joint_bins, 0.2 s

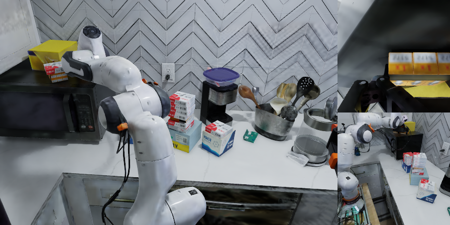R joints 25 20 3 -76 1 142 -4, 738 385 342, 59 34 -73, -50 87 0, 74. Camera -502 21 835, 86 -5 -51, -5 -100 1

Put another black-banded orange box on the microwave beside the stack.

128 128 129 128 127 128 128 99
